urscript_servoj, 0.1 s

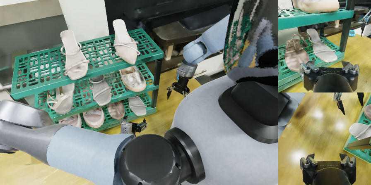R joints -118 -52 56 111 45 -6 -35, 342 -156 161, -12 25 -96, 91 41 0, 83. L joints 158 45 -59 -122 -65 -31 -49, 373 65 127, 69 -53 -49, -61 -79 0, 89. Camera -70 266 887, 59 -29 -75, -44 -90 0
servoj([-2.0597, -0.9145, 0.9698, 1.9430, 0.7876, -0.1048, -0.6046]) # right
rq_move(50) # right
servoj([2.7498, 0.7799, -1.0238, -2.1222, -1.1258, -0.5479, -0.8563]) # left
rq_move(35) # left

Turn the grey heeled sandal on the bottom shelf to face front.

rq_move(47) # right
servoj([2.7422, 0.7659, -1.0082, -2.1293, -1.1130, -0.5466, -0.8357]) # left
rq_move(33) # left
